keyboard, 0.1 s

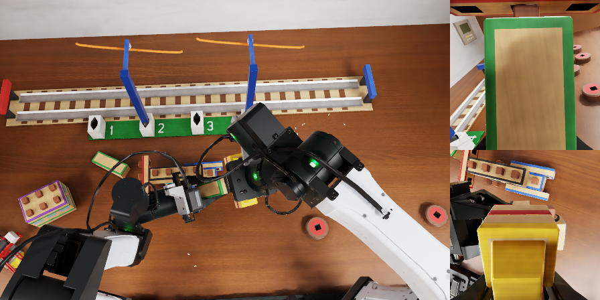R 27 656 205, -34 92 19, 91 27 32, 30. L -12 741 218, 96 3 29, 27 28 -92, 31. Camera 899, 0 93 37, 100 0 0

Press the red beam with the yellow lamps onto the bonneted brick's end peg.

R> a1 s1 x30 L> x31
